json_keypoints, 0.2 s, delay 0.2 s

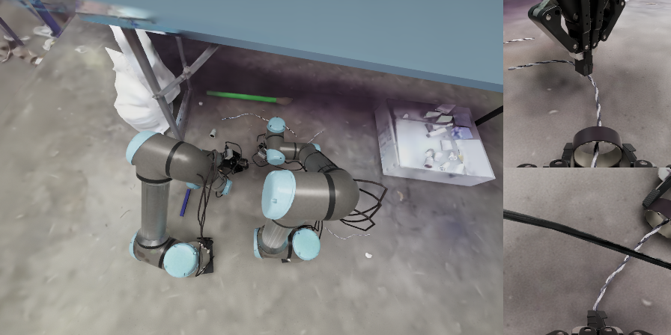R 475 -179 45, 0 0 -100, 70 71 0, 2. L 455 -51 23, 3 -82 -57, -100 -4 0, 44. Camera -12 22 1068, 39 -9 -92, -12 -99 5
{"right": {"points": [475.3, -179.3, 165.1, 467.8, -186.7, 45.1, 483.2, -171.2, 45.1]}, "left": {"points": [450.9, 47.4, 92.2, 422.9, -52.3, 23.5, 487.2, -49.4, 23.3]}}

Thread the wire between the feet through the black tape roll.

{"right": {"points": [461.7, -146.3, 160.5, 453.6, -151.8, 40.4, 470.2, -140.1, 40.5]}, "left": {"points": [450.8, 47.4, 92.0, 442.6, -51.4, 23.3, 467.3, -50.3, 23.2]}}
